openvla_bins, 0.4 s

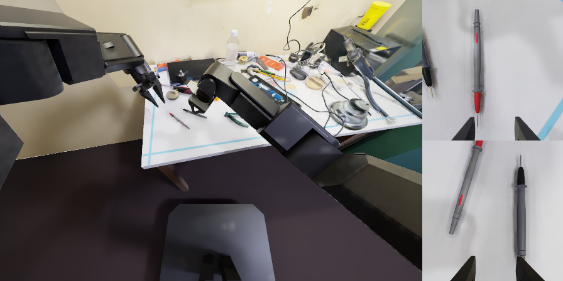R -56 -123 518, -39 29 88, 44 -78 45, 29. L -209 -154 547, 43 76 49, -68 63 -37, 29. Base. Camera 470, -1 -50 -86

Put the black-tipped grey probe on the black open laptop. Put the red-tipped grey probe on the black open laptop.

128 128 128 128 128 128 75 128 128 128 128 128 128 76 136 121 130
